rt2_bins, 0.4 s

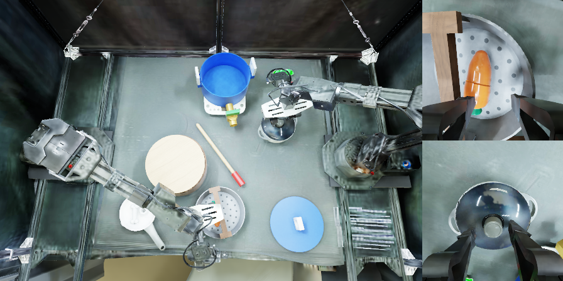R 114 -210 87, -1 -1 -100, -26 97 -1, 43. L -187 29 45, 7 -27 -96, -25 93 -28, 38. Camera -211 12 924, 29 1 -96, 2 -100 0

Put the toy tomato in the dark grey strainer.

0 128 128 137 128 128 128 77 128 128 135 128 128 128 100
